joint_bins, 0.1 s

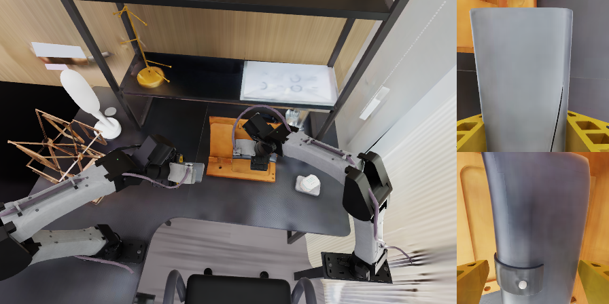R joints 46 122 99 -47 10 -47, 364 -68 87, 37 13 -92, 93 -2 37, 82. L joints -42 71 54 -41 -2 56, 240 199 153, 43 -31 -85, -89 4 -46, 53. Camera -87 14 842, 51 3 -86, 6 -100 0

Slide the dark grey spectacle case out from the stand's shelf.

128 128 127 129 128 128 223 128 128 128 128 128 128 115
